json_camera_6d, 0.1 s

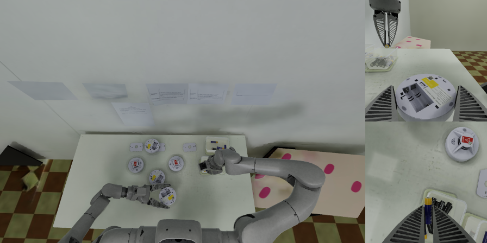R 153 290 1193, -11 40 91, -26 -89 36, 12. L -82 436 1154, 94 19 27, -3 87 -49, 115. Camera 1296, -1 -48 -87
{"right": {"position": [0.153, 0.290, 1.193], "rotation": [-0.959, 0.197, -0.204, -0.261, -0.894, 0.364], "gripper": 0.012}, "left": {"position": [-0.082, 0.436, 1.154], "rotation": [0.328, -0.457, -0.827, -0.033, 0.870, -0.493], "gripper": 0.115}}

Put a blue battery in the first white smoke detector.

{"right": {"position": [0.136, 0.315, 1.180], "rotation": [-0.959, 0.192, -0.209, -0.262, -0.884, 0.386], "gripper": 0.008}, "left": {"position": [-0.057, 0.440, 1.149], "rotation": [0.328, -0.407, -0.853, -0.145, 0.870, -0.471], "gripper": 0.110}}
